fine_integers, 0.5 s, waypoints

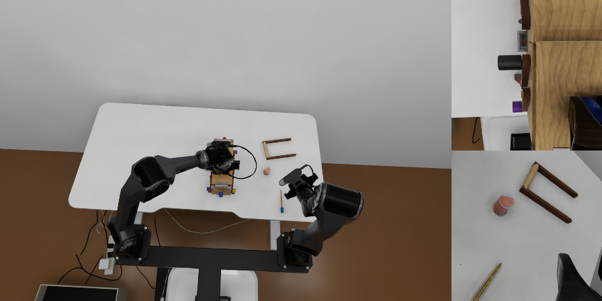R 272 -318 190, 72 8 -69, 50 -75 44, 28. L 284 -17 193, 12 -9 -99, -1 -100 9, 15. Camera -146 -27 1200, 47 0 -89, 5 -100 2
27198,-31839,18965,25131,10055,11246,2767,28422,-1692,19328,30492,-40,1864,1483

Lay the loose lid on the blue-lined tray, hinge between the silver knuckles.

27209,-31848,18971,25122,10147,11311,2880,27982,-1229,18991,30359,0,2009,0
